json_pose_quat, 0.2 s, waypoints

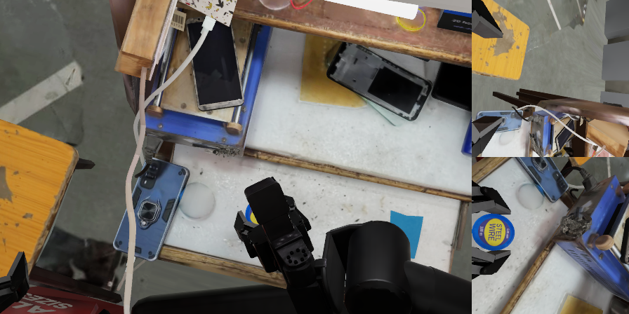R 273 -36 55, 54 20 -82, 35 -94 1, 57. L 252 333 229, 78 -20 -60, -24 -97 2, 107. Camera 196 13 995, 18 -2 -98, -10 -100 0
{"right": {"position": [0.273, -0.036, 0.055], "rotation": [0.051, -0.938, -0.170, -0.296], "gripper": 0.057}, "left": {"position": [0.252, 0.333, 0.229], "rotation": [0.062, 0.888, -0.105, 0.444], "gripper": 0.107}}

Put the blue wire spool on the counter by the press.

{"right": {"position": [0.313, -0.051, 0.083], "rotation": [0.056, -0.940, -0.165, -0.293], "gripper": 0.016}}
